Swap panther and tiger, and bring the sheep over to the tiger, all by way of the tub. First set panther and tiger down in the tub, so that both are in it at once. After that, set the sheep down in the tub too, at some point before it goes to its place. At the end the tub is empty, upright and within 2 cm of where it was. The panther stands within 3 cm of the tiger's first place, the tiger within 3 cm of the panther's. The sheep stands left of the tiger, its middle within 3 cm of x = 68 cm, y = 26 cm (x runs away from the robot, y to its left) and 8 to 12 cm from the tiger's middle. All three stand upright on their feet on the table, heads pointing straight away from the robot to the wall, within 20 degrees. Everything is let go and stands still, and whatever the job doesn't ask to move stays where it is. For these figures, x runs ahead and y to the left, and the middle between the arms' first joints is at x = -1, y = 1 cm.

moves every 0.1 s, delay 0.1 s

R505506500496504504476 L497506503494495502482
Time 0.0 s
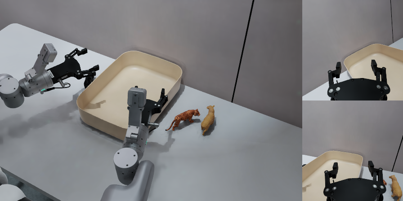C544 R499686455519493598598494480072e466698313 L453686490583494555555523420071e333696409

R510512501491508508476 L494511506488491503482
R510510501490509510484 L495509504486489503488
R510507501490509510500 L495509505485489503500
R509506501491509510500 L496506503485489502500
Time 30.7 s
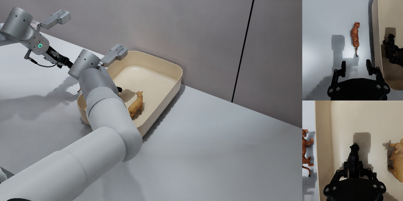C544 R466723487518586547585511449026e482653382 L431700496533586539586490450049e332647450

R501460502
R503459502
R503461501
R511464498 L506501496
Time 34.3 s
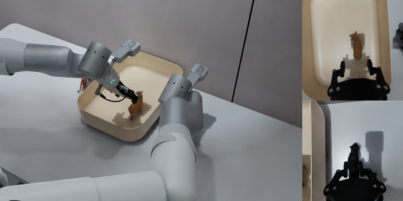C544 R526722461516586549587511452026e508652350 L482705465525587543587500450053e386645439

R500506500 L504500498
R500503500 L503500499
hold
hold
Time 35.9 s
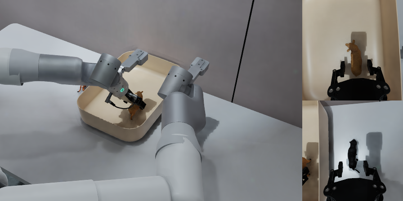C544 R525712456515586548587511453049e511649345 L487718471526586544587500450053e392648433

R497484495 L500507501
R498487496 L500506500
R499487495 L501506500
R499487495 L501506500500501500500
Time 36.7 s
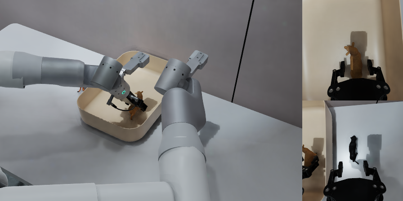C544 R523702451515586549587511453049e514646340 L488721472526586544586499449053e394649432

R499492497 L500505500
R500494498 L500504499
R501496500 L500503498
R501497500 L500502498
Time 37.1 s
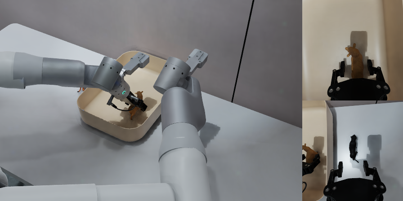C544 R522700450515586549588511453049e514645339 L488722473526586544586500449053e394649431

R501497500 L499502499
R501497500
R500498501
R500499501
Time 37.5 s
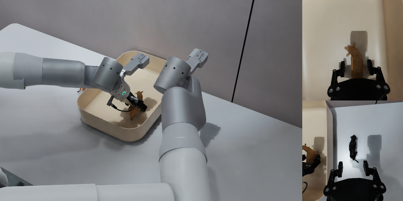C544 R523700450515586549588511453049e514645339 L488722473526586543586500449053e394650431

hold
hold
L500500500500500500462
L500500500500500500462
L500500500500500500473
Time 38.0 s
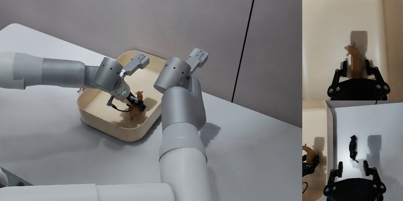C544 R523700450515586549588511453049e514645339 L488722472526586543586500449035e394650431

L500500500500500500487
L500500500500500500487
L500500500500500500487
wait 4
L500484500
L500467500
L498450506
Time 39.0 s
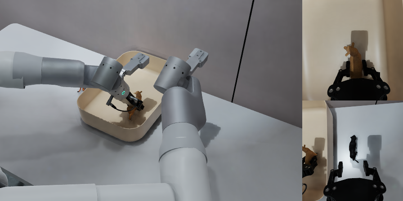C544 R523700450515586549588511453049e514645339 L487720472525587543586500449028e393648432

L495443510
L487456518
L481470523e478494517
L477481524e478499516
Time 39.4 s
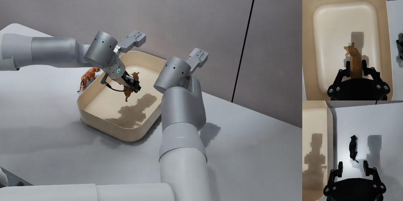C544 R523700450515586549588511453049e514645339 L484702476526586543586500448028e388642438

L476489524500500500490
L474495525
L472497528
L482496520
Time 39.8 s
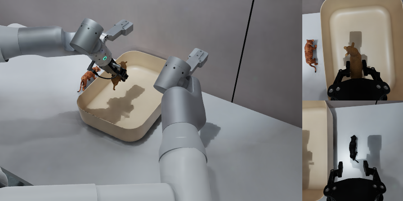C544 R523700450515586549588511453049e514645339 L475700483525587543585501448028e380642443

L482496520
L479496522500501499490
L472497529
L480497521
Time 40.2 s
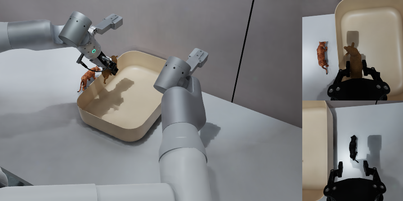C544 R523700450515586549588511453049e514645339 L465700493526587542585500447028e371642447

L481497519
L478496522
L471496529501500499490
L481496521
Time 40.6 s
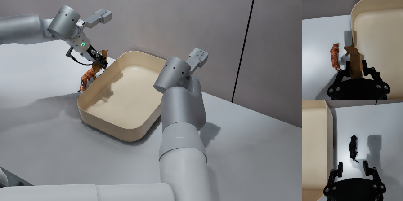C544 R523700450515586549588511453049e514645339 L457700501526587542585500447028e364641450

L481497520e487503502
L478497522
L471500527
L480500519
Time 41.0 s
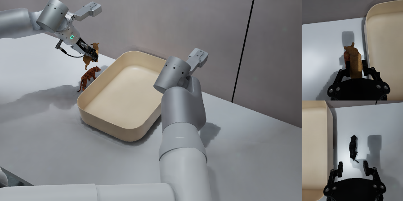C544 R523700450515586549588511453049e514645339 L448699509527586543584500446028e357642451

L480500519
L477500522500501500490
L470500529
L479498521
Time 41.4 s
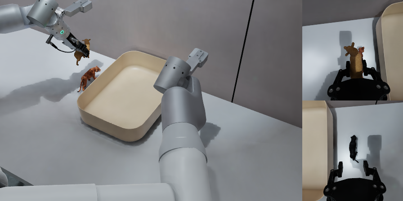C544 R523700450515586549588511453049e514645339 L440700517528586542584500445028e352641452

L483506518
L482515519
L477519520
L483527513
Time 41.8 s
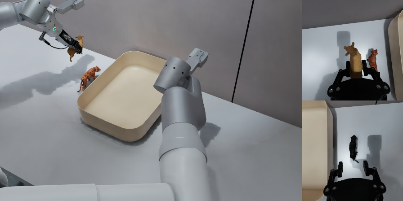C544 R523700450515586549588511453049e514645339 L434702524528586543584500445028e349641452

L492530506
L495531502
L498525501
L499515501
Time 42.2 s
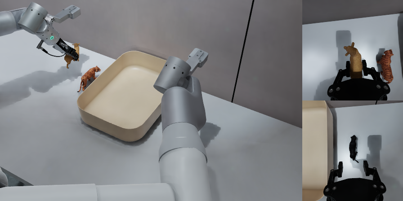C544 R523700450515586549588511453049e514645339 L429714527527586543584500446028e349645452

L500511500
L502510500
L501511500
L501510500
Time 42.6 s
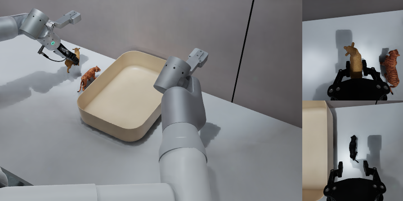C544 R523700450515586549588511453049e514645339 L428719528527586543584500446028e349646451

L501508500
L501508499
L501507500500501499490
L501507500
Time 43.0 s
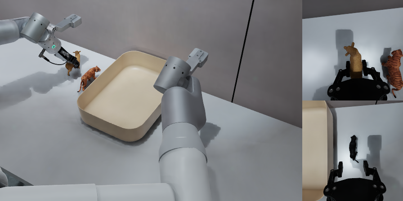C544 R523700450515586549588511453049e514645339 L428722527528586542584500446028e350648451

L500504501
hold
hold
hold
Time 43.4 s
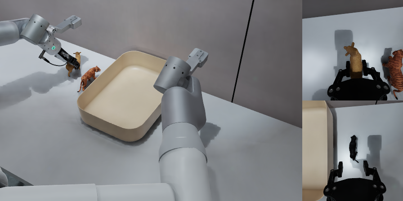C544 R523700450515586549588511453049e514645339 L428723528528586543584499446028e350648451

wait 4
L500501499500500501526
L500501499500500501526
L501500499500500500520
L500499501500500500505
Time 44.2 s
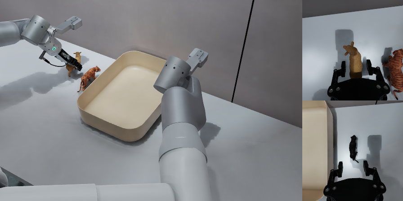C544 R523700450515586549588511453049e514645339 L429724527528586542584500445051e351648451

hold
hold
hold
hold
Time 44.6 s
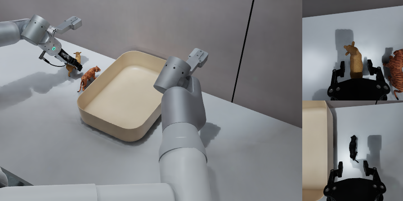C544 R523700450515586549588511453049e514645339 L428724528528586542584500446053e350648451

hold
L499483498
L497466495
L492451491
L486446485
L485453484501500498500
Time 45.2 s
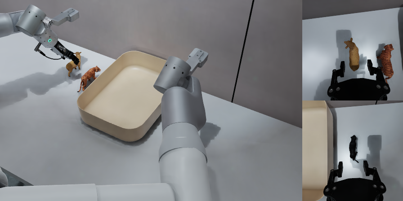C544 R523700450515586549588511453049e514645339 L426711523527587542584500445053e344644452

L487462486
L492480493
L497492499
L498499501
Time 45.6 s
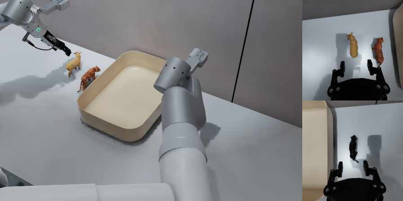C544 R523700450515586549588511453049e514645339 L423699518528586542584499445053e335641452

L498499501
hold
hold
hold
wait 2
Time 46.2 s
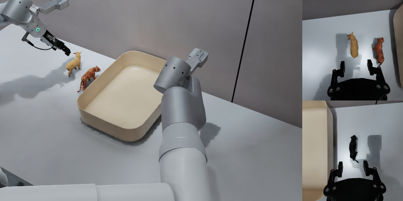C544 R523700450515586549588511453049e514645339 L422699519528586542584499445053e335641452

hold
hold
hold
hold
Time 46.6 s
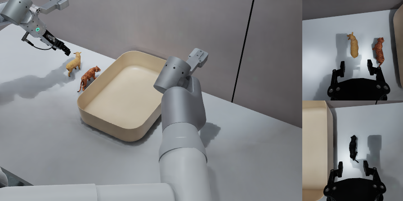C544 R523700450515586549588511453049e514645339 L422699519528586542584499445053e335641452

hold
hold
hold
hold
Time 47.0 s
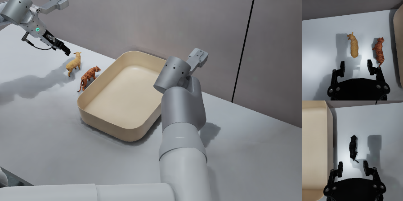C544 R523700450515586549588511453049e514645339 L422699519528586542584499445053e335641452

hold
hold
hold
hold
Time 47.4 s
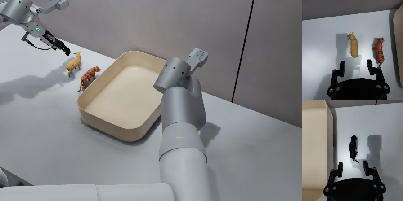C544 R523700450515586549588511453049e514645339 L422699519528586542584499445053e335641452

done
